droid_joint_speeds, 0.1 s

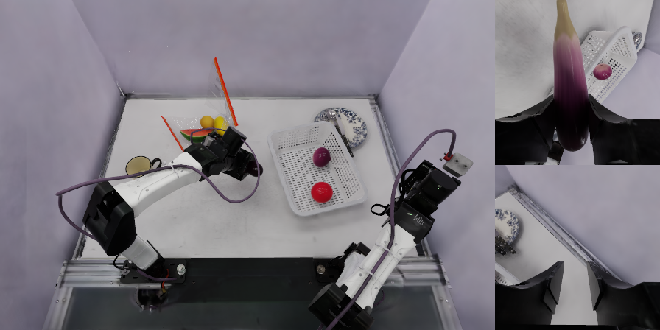R joints -45 37 42 -26 0 0, 189 -492 246, 66 -66 -35, -71 -71 0, 34. L joints -44 90 71 -35 -9 -101, 299 4 170, 53 -29 -80, 68 -41 60, 41. Camera -170 2 944, 52 1 -86, 0 -100 -1

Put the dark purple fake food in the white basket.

[0.00, 0.00, 0.00, 0.00, 0.00, 0.00, 0.59, -0.22, 0.27, 0.26, 0.00, -0.13, -0.01, 1.00]
